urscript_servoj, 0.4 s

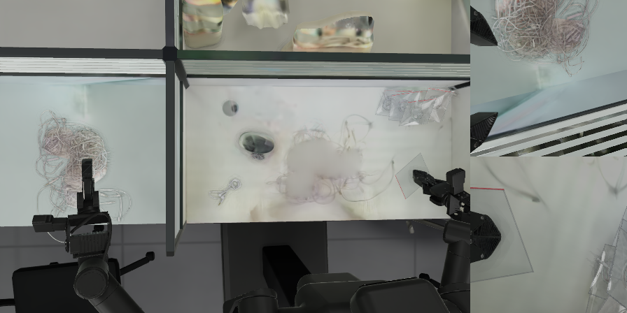R joints 32 -24 -27 -124 11 56 54, 288 -441 18, 44 16 -89, 35 -94 0, 0. L joints 37 42 58 -96 129 34 38, 328 690 198, 73 25 -64, 68 -21 70, 86. Camera 378 314 1162, -2 -6 -100, -1 -100 6
servoj([0.5570, -0.4102, -0.4796, -2.1727, 0.1987, 0.9856, 0.9466]) # right
rq_move(255) # right
servoj([0.6489, 0.7265, 1.0062, -1.6684, 2.2481, 0.5984, 0.6643]) # left
rq_move(52) # left

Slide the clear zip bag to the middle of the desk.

servoj([0.5378, -0.4043, -0.4034, -2.2233, 0.2270, 1.0591, 0.9224]) # right
rq_move(50) # left
